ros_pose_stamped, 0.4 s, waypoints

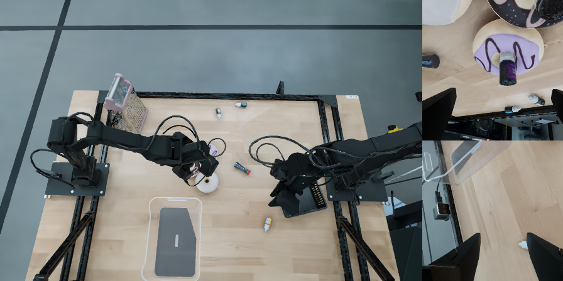R -103 -166 185, -34 56 -75, 78 -29 -56, 40. L 87 50 88, 42 -44 -79, 65 76 -8, 79. Camera -295 20 1034, 41 0 -91, 1 -100 0
right_pose: {position: {x: -0.1028, y: -0.1656, z: 0.1854}, orientation: {x: -0.802, y: -0.484, z: -0.002, w: 0.351}}
right_gripper: {position: 0.0401}
left_pose: {position: {x: 0.0873, y: 0.0503, z: 0.0882}, orientation: {x: 0.314, y: 0.893, z: -0.147, w: 0.288}}
left_gripper: {position: 0.0790}

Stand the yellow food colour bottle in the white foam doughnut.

right_gripper: {position: 0.0402}
left_pose: {position: {x: 0.0755, y: 0.0569, z: 0.1159}, orientation: {x: 0.128, y: 0.928, z: -0.233, w: 0.261}}
left_gripper: {position: 0.0798}
